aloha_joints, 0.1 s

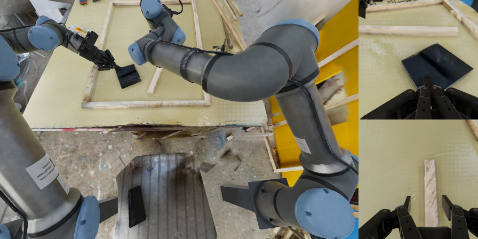R joints -51 -149 -55 -51 67 53, 832 -27 22, 43 -15 -89, -31 -95 1, 55. L joints -78 -137 -79 -83 46 124, 678 223 11, -19 -76 -63, -98 20 6, 0. Camera 116 -9 648, 37 -8 -93, -9 -99 5
[-1.358, -2.393, -1.372, -1.455, 0.799, 2.160, 0.00, -0.892, -2.595, -0.960, -0.895, 1.170, 0.931, 0.63]

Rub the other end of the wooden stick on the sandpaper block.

[-1.358, -2.393, -1.372, -1.455, 0.799, 2.160, 0.00, -0.914, -2.652, -0.926, -0.792, 1.050, 0.892, 0.63]
